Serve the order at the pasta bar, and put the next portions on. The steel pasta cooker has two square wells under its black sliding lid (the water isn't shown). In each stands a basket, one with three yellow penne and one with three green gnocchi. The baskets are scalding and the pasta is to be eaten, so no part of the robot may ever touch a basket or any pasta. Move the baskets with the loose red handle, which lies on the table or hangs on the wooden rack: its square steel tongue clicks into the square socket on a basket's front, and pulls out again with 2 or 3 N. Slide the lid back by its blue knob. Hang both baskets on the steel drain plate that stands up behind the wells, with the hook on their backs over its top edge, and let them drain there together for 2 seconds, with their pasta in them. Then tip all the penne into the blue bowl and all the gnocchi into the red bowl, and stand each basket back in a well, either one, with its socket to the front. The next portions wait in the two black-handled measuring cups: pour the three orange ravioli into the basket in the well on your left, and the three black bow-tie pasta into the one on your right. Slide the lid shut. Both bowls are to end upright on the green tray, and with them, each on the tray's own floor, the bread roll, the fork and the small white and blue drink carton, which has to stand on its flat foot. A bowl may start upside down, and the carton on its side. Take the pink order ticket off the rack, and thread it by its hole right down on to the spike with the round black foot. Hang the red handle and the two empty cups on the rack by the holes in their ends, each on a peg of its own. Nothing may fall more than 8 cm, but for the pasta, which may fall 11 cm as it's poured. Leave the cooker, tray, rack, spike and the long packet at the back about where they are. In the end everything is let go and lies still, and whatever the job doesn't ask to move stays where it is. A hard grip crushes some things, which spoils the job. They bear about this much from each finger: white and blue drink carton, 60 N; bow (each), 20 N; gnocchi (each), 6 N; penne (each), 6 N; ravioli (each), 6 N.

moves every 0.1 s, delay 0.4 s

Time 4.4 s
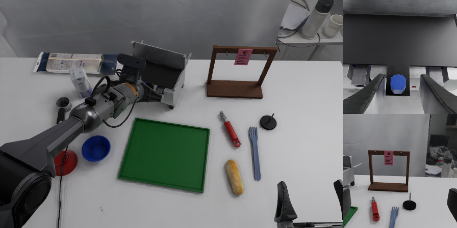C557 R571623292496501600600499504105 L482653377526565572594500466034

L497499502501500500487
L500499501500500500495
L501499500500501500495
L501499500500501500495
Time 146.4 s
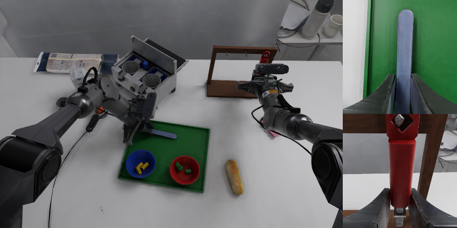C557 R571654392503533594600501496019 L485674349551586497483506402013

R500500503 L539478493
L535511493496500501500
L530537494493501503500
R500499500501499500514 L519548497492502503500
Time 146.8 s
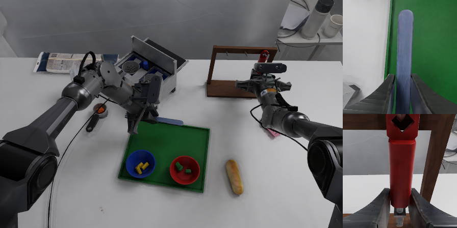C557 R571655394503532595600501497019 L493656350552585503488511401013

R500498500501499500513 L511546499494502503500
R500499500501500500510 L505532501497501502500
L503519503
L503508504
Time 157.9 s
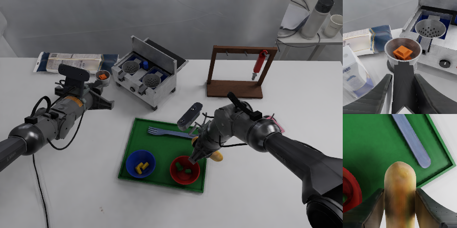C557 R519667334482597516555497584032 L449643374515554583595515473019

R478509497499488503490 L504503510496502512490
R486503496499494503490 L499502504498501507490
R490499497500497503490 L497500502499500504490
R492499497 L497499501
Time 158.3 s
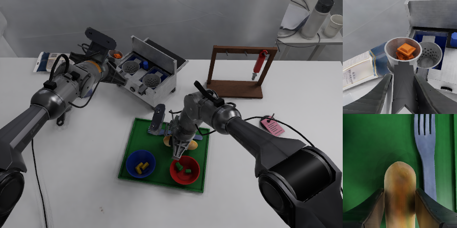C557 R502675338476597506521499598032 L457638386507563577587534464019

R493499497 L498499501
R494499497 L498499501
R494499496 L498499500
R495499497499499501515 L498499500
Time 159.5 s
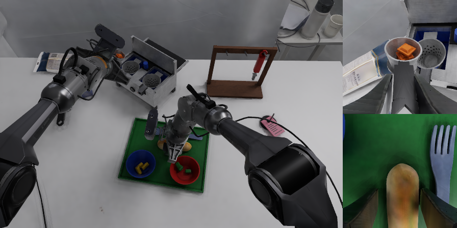C557 R499677337473596504516501599045 L457639386504565576584539462019

R500498501
R500498500
R500498500
R500498500
R501498500
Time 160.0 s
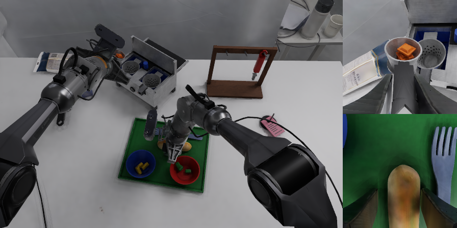C557 R499677337474596504515500599045 L457639386504565576584539463019

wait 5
R501497500 L499502500499502503490
R502496500499500500500 L498504499498504506490
R503489499 L497507500496508514490
R504482500 L497511502494511520490
R505476502 L498510505494514525490
R505473504502501501500 L499508506494516528490
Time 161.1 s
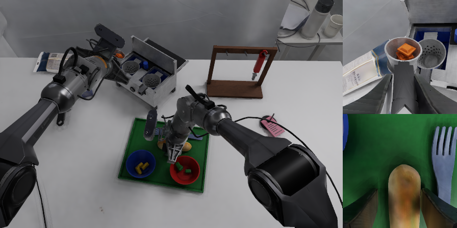C557 R499677337474596504516500599045 L456638386503566575583540462019

R506479504 L501502508495517530490
R505486504 L502498509497517531490
R504493504 L503498508498516530490
R504497504 L503499506499516529490
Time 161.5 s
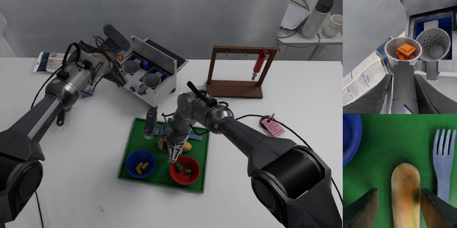C557 R500671335474596503514501599045 L456640388497570571565555448019

R503497504 L502502505500514527490
R503497504 L502503504500513526490
R502497504 L503503504502512525490
R502498504 L504502504503512524490
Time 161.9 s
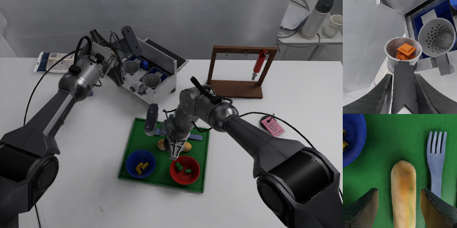C557 R500668335473596504515500599045 L457638391489569571534570437019

R501498503 L505500504504512524490
L505502504504513524490
L506503503505514524490
L506503502506513524490
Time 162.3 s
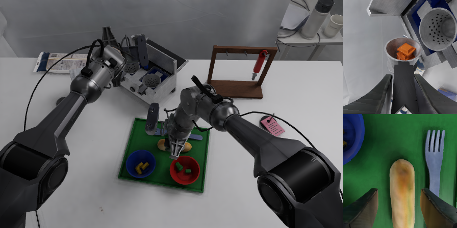C557 R501668336473596504516500599045 L458637393481564575505577436019

L507502500506513522490
L507500498506512520490
L507502496505511516490
L506505495504509513490
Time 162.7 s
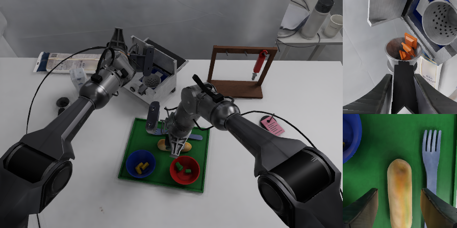C557 R501667337473596504516500599045 L459638394477554581475577441019

L505504496502506509490
L503503497501504506490
L501501498500502503490
L500501498
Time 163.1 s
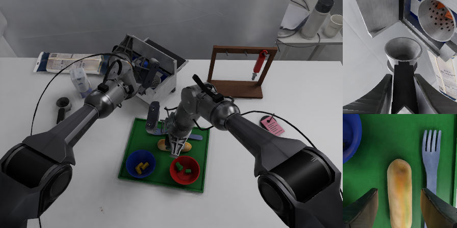C557 R501667337473596504516500599045 L462638394478545587454574451019

L499502498
L499502498
L499502498
hold
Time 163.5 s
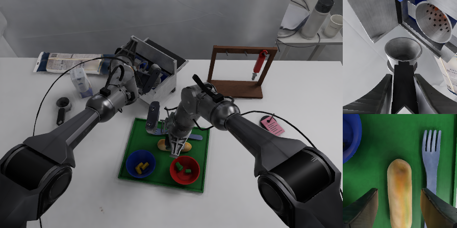C557 R501667337473596504516500599045 L463639394479543588449572453019

hold
hold
hold
R502498502501503501500 L498504497498498496490
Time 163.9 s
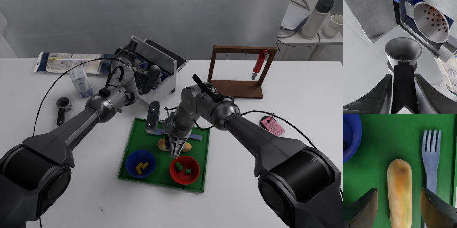C557 R501667337473596504516500599045 L462639393479543588448571453019

R505496505502505501500 L496509495495495493490
R520488512504513502500 L494508495491489483490
R533481518507520503500 L491505495488484476490
R551472522510528504500 L494494498488481467490
R563467523512532505500 L494489500489480461490
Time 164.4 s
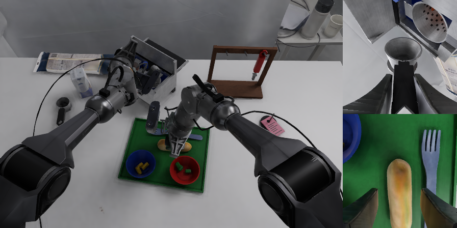C557 R502667337473596505518500598045 L462640392480545587451572451019

R571465518513534506500 L506483493491486457490
R574464513514535507500 L519478486494492455490
R575466505515536508500 L538481470496499456490
R576467499516536508500 L551483459498503456490
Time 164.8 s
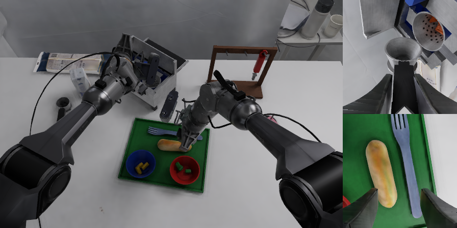C557 R516659342474595519544494590045 L462637391481560578487577437019

R576469491517536509500 L561495456498504457490
R575470486518535509500 L569505457497503457490
R573472478519535510500 L574515462495501458490
R571473472521535510500 L574520468494499459490
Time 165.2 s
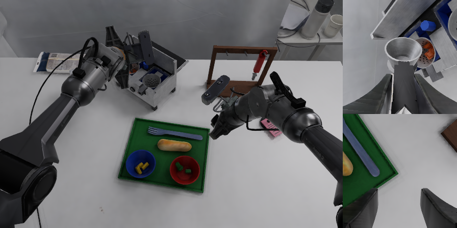C557 R542648345480588543577487563045 L470631383507567574527570434019

R567479463521535510500 L573525476494497462490
R564483456522534510500 L572528481494495465490
R552490455519528509500 L571537488493493468490
R541495458517523507500 L569544492492492471490
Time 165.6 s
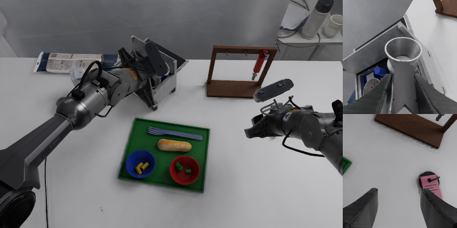C557 R568638337494577564597488523045 L493636369538561570553548430019

R525497472512515503500 L567550497494492475490
R514497484509510503500 L566550502496492478490
R506497495506504501500 L556545505498493482490
R502497499504501500500 L545541506498493485490
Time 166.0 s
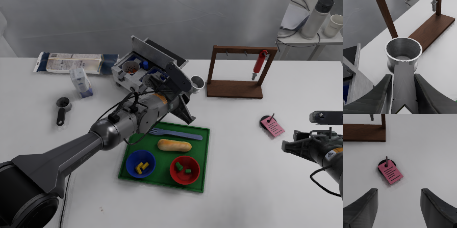C557 R587635322513563577599496486045 L518648362553549569569522431019

R500498501503500499500 L527532506499495489490
R499498502 L514524507500496493490
R499498502 L506515506501497495490
R499498502 L503508506502498497490
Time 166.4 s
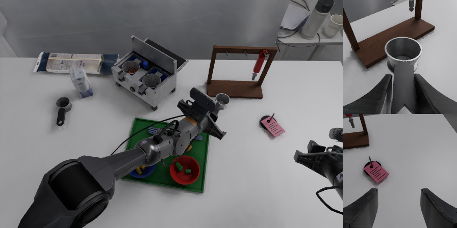C557 R591635318518559579597500477045 L538666361557542570576505435019

R498498501 L503503504502499498490
R498499501 L502501503
L502501503
L502501503
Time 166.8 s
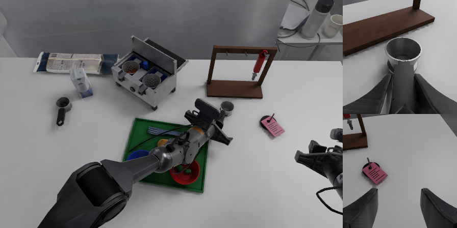C557 R591635318519558579597501476045 L541674362557540572578500438019

L502500503501499499528
L501500503501499499528
L501500502501500499521
hold
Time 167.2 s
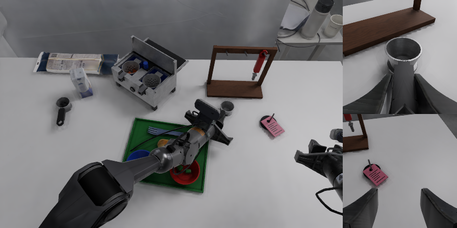C557 R591634318519557580597501477045 L541674362557540572578500438019

hold
hold
hold
hold
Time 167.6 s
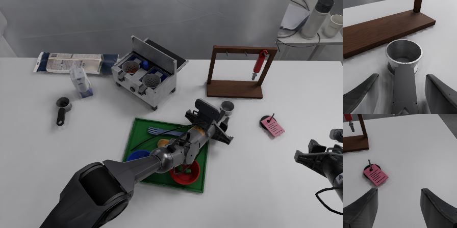C557 R591634318519557580597500477045 L541674363557538572579499438046

hold
hold
hold
R499502500498497498500 L498499499
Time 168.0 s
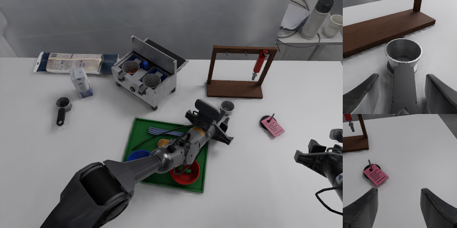C557 R591634318519557580597500477045 L541674363558538572578499438046

R497503501496495495500 L497497498
R491508505490487488500 L492490493
R486511509485481484500 L487482488500499500500
R479514516481472477491 L475470486501498500500
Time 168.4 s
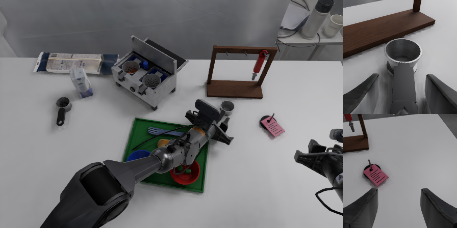C557 R591634318519557580597500477045 L542674363558538572578499438046

R474516519479467473491 L465460486503497499500
R471517521479464471495 L450455490503494498490
R471517521479463470500 L438454494504492498490
R472516522480462470500 L426458499504490498495
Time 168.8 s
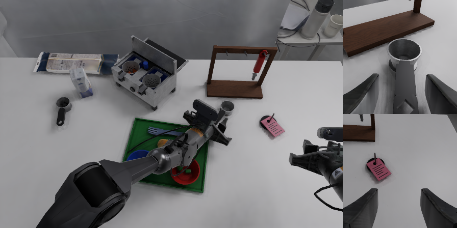C557 R586636321513563576598482498042 L538670360557538573579500438046

R472517522481462470500 L420463500504489498500
R472517522481461469500 L417471499503488499500
R472517522482461469500 L415477498503488499500
R472517522483461469500 L414485498503487499500
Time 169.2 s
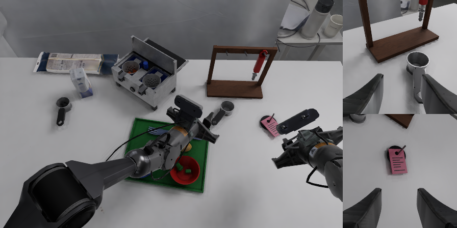C557 R576642328506576564579458544038 L521654357553534578583501444037

R473517522484461469500 L413491497502486499500
R472517522484460469500 L413497497502485500500
R472517523484460469500 L412501496501484500500
R472517524484460469500 L413507496500483500500
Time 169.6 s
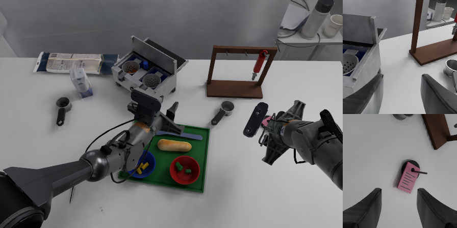C557 R565648337507585552534449579038 L493645357542529586590501456037

R472517524485461468500 L413511495499483500500
R471517525486462469500 L415519495498482500500
R469516526487464470500 L417525494497482500500
R471515523489470475500 L420533494495482500500
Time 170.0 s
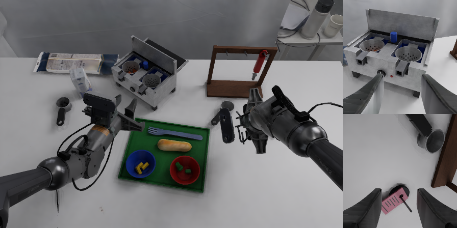C557 R554654345514589543478461589038 L464644356525528593596502473037

R475513520491476479500 L423541493492482500500
R485509512494484485500 L434545492491485500500
R494505506496491489500 L444543492491487499500
R501501501497496494500 L463532493493492499500
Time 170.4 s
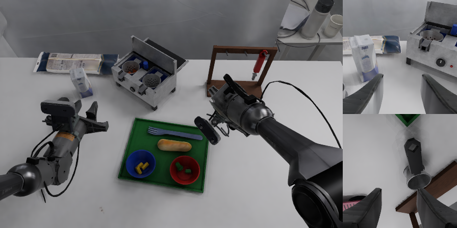C557 R541660355524588540433485573038 L436649355505529596600501494037

R504499499498499496500 L478522493495495499500
R505499498498500497500 L490513494497498500500
R505499498498501498500 L495509494
R505499498498501498500 L496508494
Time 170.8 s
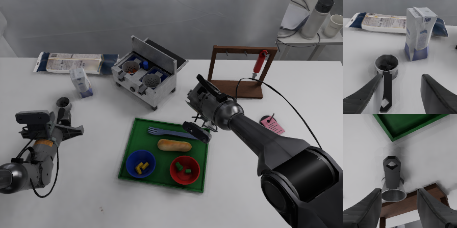C557 R536663359528587541421496562038 L417662354491537593600500510037

R505499498498501498500 L497507494
R504500498 L497508494497499500500
R503500499 L497508494497499500500
R502500500 L497506495
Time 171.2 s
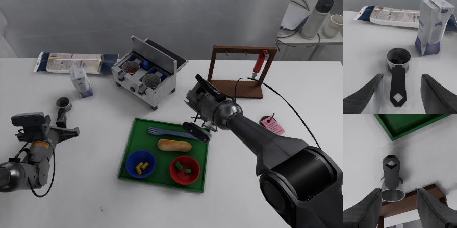C557 R536663359528587541421497561038 L415663354490537592599500511037

L498504497
L499503498
L499502499
L500502499
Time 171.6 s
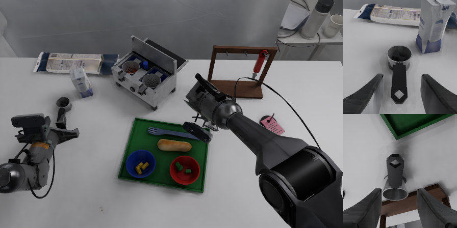C557 R537662358530587540421499561038 L415664353490538592599500511037

hold
hold
hold
hold
R500502500 L500501502
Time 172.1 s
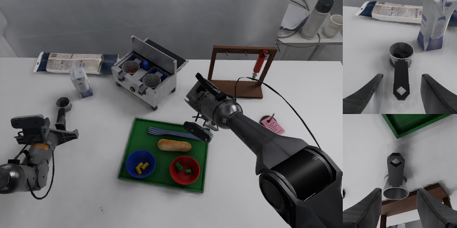C557 R537662358530587540421499562038 L415665352490539591599500511037

R500503502 L500502503
R504510504 L499506510
R507515507501501501500 L498509517
R509522509 L498511524
R511526510501501500500 L497511527503499500500
R509524509 L498508525504500500500
R507521508 L498505522504500500500
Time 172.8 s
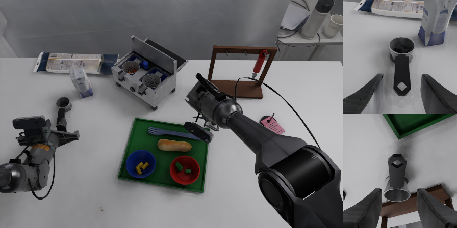C557 R538664359531587538422500562038 L414668353489542590599501511037

R504515506 L499501517504500500500
R502511505 L499498513504500500500
R501506504 L499495510504500500500
R500504503 L499494509504500500500
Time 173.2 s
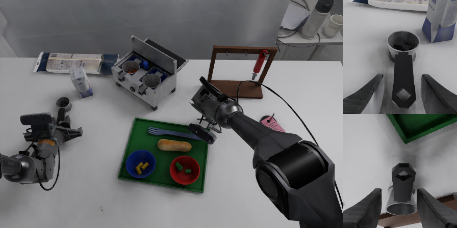C557 R542672361532587537423501564038 L414675359489542590599501512037

R500503502 L499492508504500500500
R500502502 L499492507504500500500
R499502502 L500491507504500500500
R500501501 L500491507504500500500
